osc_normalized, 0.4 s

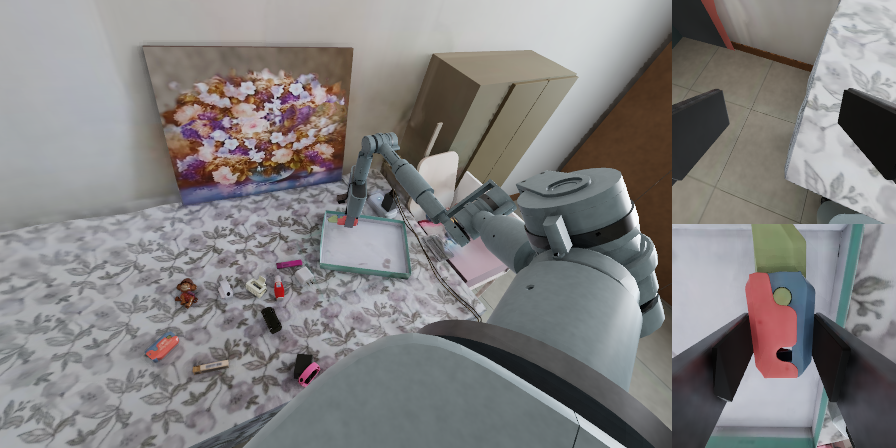R 500 -711 60, -1 0 -100, 65 -76 -1, 43. L 526 399 109, 69 0 -73, 0 -100 0, 88. Base. Head -48 52. Camera 106 -43 862, 37 -56 -74, -72 -67 15

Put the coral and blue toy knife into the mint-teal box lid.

[0.002, -0.017, -0.225, 0.007, 0.000, -0.007, 0.07, 0.000, 0.000, 0.000, 0.000, 0.000, 0.000, -0.98, 0.000, 0.000, -0.001, 0.000, 0.000]
